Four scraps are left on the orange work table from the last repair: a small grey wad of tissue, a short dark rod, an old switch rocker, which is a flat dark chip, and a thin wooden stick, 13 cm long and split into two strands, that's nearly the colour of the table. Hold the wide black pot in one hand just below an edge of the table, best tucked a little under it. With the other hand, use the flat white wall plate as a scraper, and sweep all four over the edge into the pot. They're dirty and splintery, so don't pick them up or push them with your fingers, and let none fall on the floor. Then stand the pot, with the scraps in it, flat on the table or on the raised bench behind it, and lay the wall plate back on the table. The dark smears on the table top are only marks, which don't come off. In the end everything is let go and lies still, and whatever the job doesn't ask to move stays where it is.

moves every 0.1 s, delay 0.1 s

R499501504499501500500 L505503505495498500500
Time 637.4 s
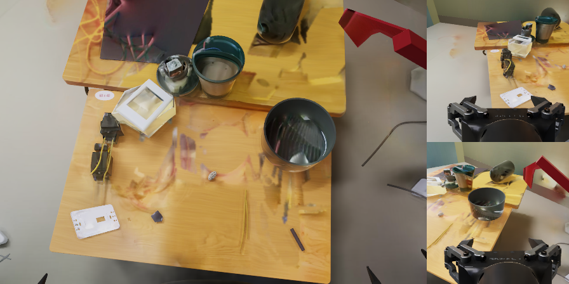C572 R583677254478557579596498528102e576641107 L418682251520558579597499476102e435647108

R498502508 L509507509491495500500
R495501512499501500500e519501508 L519506518487494500500e359423509
R495502514498502500500e524500510 L525518514480494501500e330408548
R492504516497502500491 L530526514473491501493e336422597
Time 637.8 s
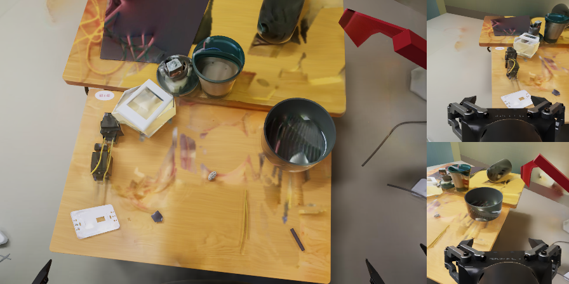C572 R583678257480558579597498525102e580641109 L419682257514564576599496485102e414639112

R491503521497503500491 L534533513468489501493e360447635
R490502527497504500488e571477529 L534537511463488503492e382454666
R488505527495503499492e587465540 L530539508460488505500e418482674
R487511524493502498489 L517541505457492511495e456506666
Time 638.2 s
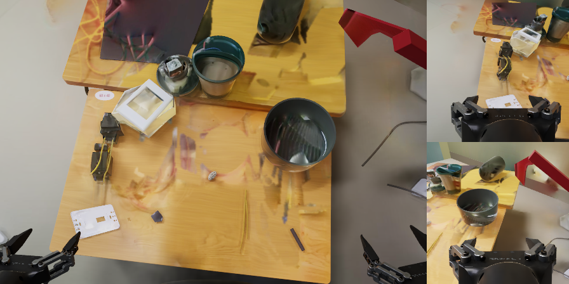C572 R581679266486561578598500518091e598639118 L433685267514576564599485495094e380629139

R488510526494503499492 L506537506458497515500e482507657
R489507530495503499489e546490562 L501530508463509518495e482470646
R490506531495504499493e537493564 L499523511468519518500e480421643
R491505532496504499490 L490518511474527519500e483375635
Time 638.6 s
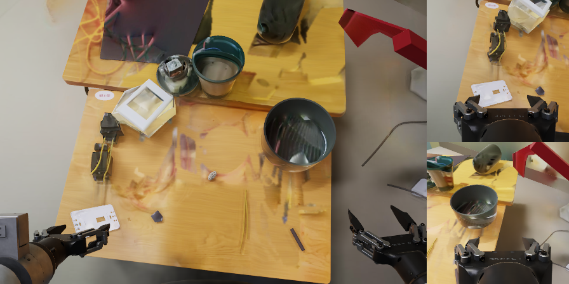C572 R578683277491569572599501511080e620632139 L443695269512592538599487499089e372631175

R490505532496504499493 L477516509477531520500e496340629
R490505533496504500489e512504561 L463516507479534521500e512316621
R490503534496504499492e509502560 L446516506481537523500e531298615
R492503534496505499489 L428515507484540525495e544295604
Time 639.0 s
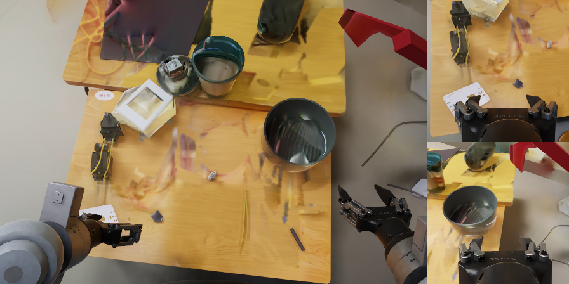C572 R575686288496574567600501504069e627635162 L460699270520595524596487474088e371617202

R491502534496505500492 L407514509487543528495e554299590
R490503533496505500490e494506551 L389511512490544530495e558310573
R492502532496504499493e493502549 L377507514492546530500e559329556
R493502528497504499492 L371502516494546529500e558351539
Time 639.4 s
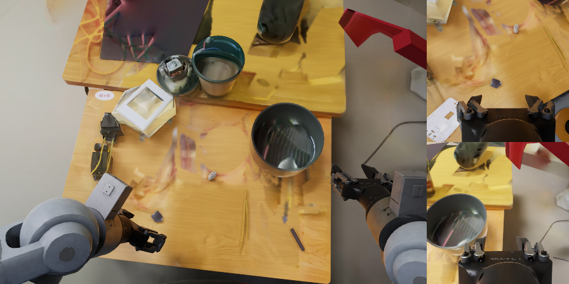C572 R572689299502579562600501496057e625638181 L470705268523597512581488443083e379594224

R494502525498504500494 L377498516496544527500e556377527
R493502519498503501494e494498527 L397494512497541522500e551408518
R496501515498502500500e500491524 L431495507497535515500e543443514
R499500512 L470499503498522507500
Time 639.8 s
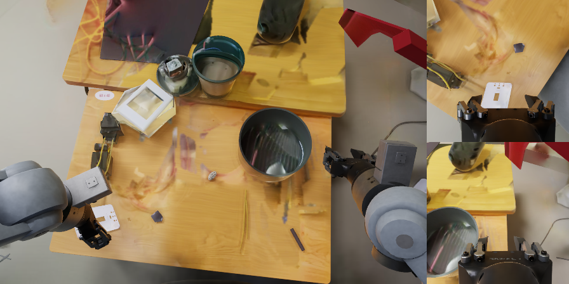C572 R569690308504581559600501492050e622640194 L442706273504600502540500409082e395561235

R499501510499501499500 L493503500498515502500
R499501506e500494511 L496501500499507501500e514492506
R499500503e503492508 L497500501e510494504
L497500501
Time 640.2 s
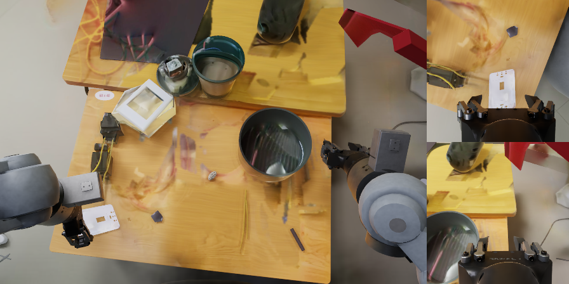C572 R569690311506582557600500491049e622639198 L438706273500600500523500403082e402555238

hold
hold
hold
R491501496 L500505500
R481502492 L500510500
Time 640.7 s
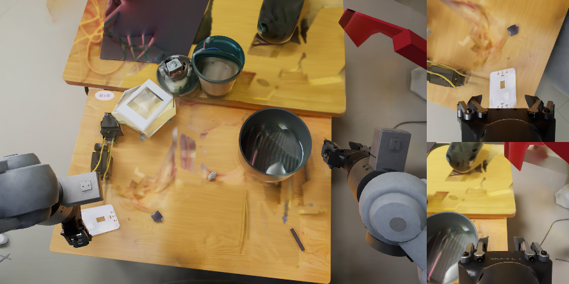C572 R569690311506582558600499490049e622638199 L437706273500600500523500403082e403555238

R464505487499500501500 L500517499500500500495
R456509484e489505518 L501521500500501500495e512510514
R468519498e494498518 L501522499500501499495e514510514
R489526513 L498520499
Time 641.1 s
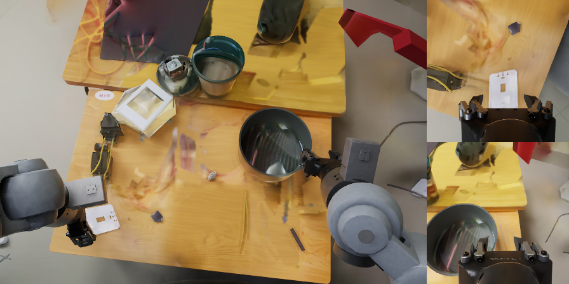C572 R557693307506582557599501489049e618641203 L438713273501600500522500403078e405558241

R503531521 L497515498
R502532520 L499510499
R502525516e497495513 L500507500
R502519512e501490513 L501506501e508502506
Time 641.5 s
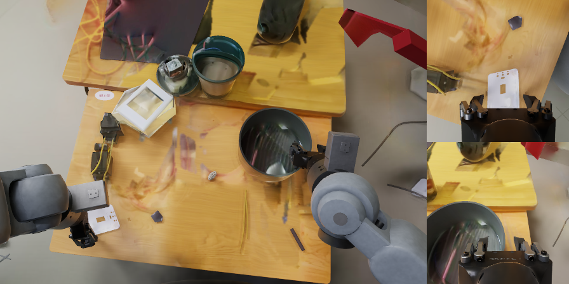C572 R556704314505582557599501490049e615642207 L437718273501600500522500403076e407562244

R503508507 L502504501e508500505
R502503503 L500502500
L500502499
L500502499
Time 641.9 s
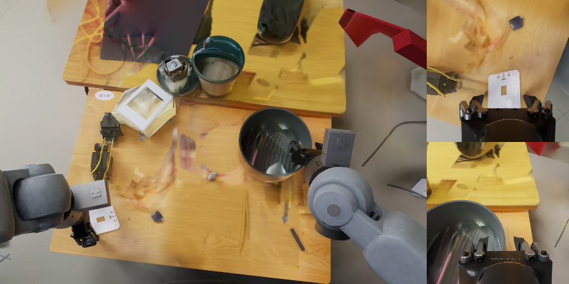C572 R557708316506582557599500490049e616640210 L437719273501600500522500403077e409562245

L500502499
L500502499
L500502499
L500502499
L500502499
L500502499
L500502499
L500502499
L500502499
R500500500500500500460 L500502499500500500487
R500500500500500500460 L500502499500500500487
R500500500500500500462 L499501499500500500466
R500500500500500500481e503494503 L499500499500500500472
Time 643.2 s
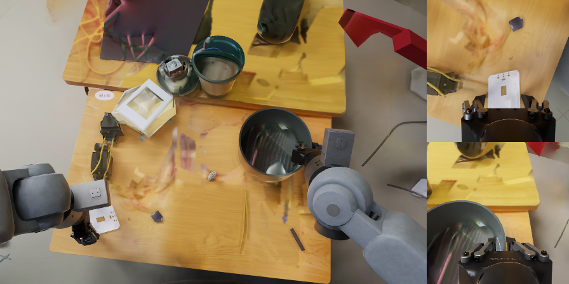C572 R556708317506582557599500490016e616640210 L438719273501600500522500403065e409561245

R502501499500500500489e503494502 L498498498500500501480e503500501
R502501499500500500489 L498499498500500501481
R502501499500500499490 L499499498500500500481
R502501499
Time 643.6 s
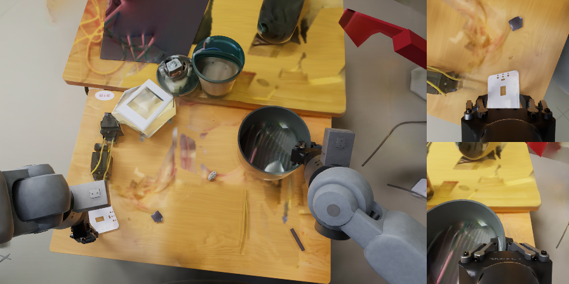C572 R556708317505582557600501490011e616639211 L437718273500600501522500403061e409561245

R502501499
R502501499
R502501499
R502501499
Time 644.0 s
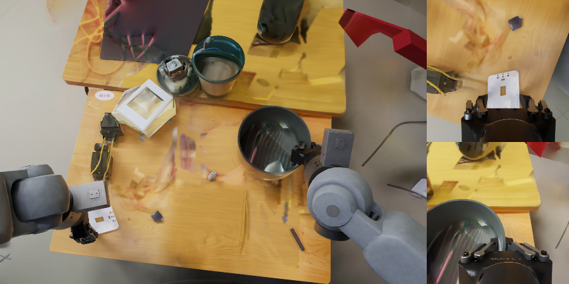C572 R556708317505582557600500490011e616638211 L437718273500600501522500403061e409560245

R503492498500500503490 L500494500
R505482496500500505490 L500488500
R525479496501500505491 L502480502500500499490
R539480497502499504491 L504475502500501498490
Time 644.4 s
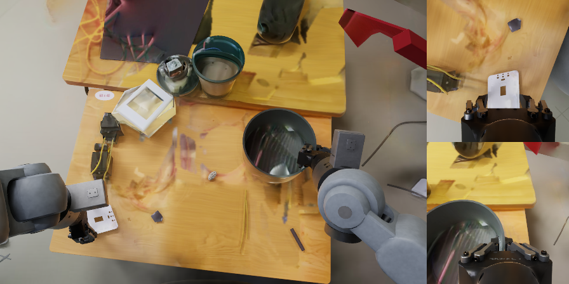C572 R560706314503583556599503490010e620635208 L438715273501600500522500403061e408558243

R556484496 L514476507503502492490
R558487495e529461470 L523479510504503487490
R558488495e525461471 L526487510504503485490
R560489496 L527492513504503484490
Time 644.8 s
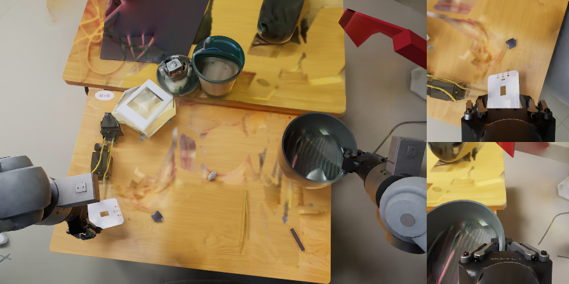C572 R582703310501583556599505491010e631622196 L444706275514599503519501402061e404554238

R561489496 L528496514504503483490
R562490496501499501491 L527497515504503484490
R559496496 L528497514504503484490e479523494
R559502496 L528497514505504484490e479526494
